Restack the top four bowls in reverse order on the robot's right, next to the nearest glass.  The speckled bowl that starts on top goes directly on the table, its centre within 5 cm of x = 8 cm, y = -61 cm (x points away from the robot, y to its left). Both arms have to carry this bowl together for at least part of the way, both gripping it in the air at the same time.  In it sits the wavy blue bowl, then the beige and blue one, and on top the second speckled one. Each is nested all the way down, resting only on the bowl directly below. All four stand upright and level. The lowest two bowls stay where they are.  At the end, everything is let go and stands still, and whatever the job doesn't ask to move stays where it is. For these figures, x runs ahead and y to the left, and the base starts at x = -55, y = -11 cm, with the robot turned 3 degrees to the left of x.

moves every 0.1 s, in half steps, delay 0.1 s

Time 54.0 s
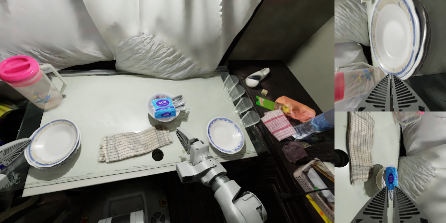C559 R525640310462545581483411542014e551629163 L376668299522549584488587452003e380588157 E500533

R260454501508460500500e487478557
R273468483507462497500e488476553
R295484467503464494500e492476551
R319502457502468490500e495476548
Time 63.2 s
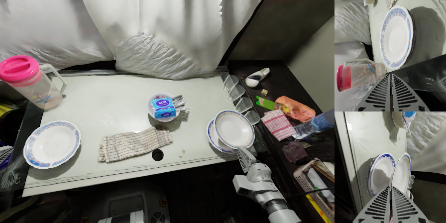C559 R606652296506550586495414551003e558631154 L369661288521550584487587452003e374587143 E500533

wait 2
R500522500492500499498
R500540500486500497498
R499540504490500498498
R501534506
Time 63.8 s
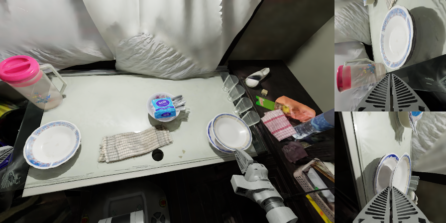C559 R605658295507555583493417556003e559631155 L369661288521550584487587452003e374587143 E500533

R501526504498500502498
R500522502
R497518504
R497514506
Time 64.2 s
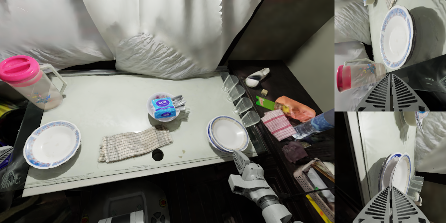C559 R606663296507557582494418557003e559631155 L369661288521550584487587452003e374587143 E500533

R498514502
R498512502
R498514502
R498516500
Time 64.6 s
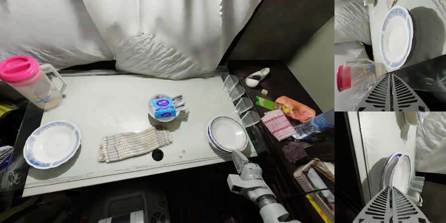C559 R606665296507556582494418557003e559631155 L369661288521550584488587452003e374587143 E500533

R496516499
R496512499
R496506499
R498504500
